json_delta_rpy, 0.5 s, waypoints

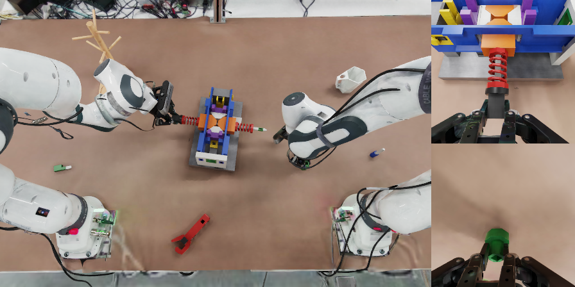R 189 -343 33, -37 -34 -86, 68 -73 0, 23. L 362 186 103, -7 -51 -86, -99 14 0, 24. Camera -86 22 1039, 34 0 -94, -1 -100 0

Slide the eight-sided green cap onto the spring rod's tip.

{"right": {"position": {"x": 2.0, "y": 1.3, "z": 46.2}, "rotation": {"roll": 2.3, "pitch": 0.5, "yaw": -0.1}, "grip": 0.01}, "left": {"position": {"x": -0.1, "y": 0.2, "z": 0.0}, "grip": 0.00}}
